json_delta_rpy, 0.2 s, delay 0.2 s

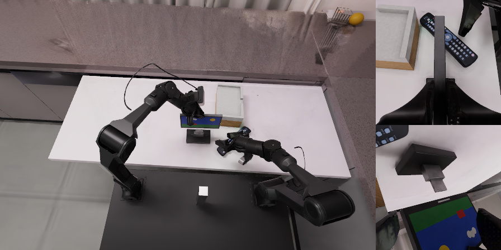R 199 -104 137, 43 70 -57, -61 69 39, 79. L 276 1 214, 2 -64 -77, -100 -2 -1, 12. Camera -181 37 947, 48 2 -88, 5 -100 0

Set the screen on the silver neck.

{"right": {"grip": 0.80}, "left": {"position": {"x": 0.8, "y": 0.6, "z": -0.9}, "rotation": {"roll": 0.1, "pitch": 0.1, "yaw": 0.0}, "grip": 0.00}}
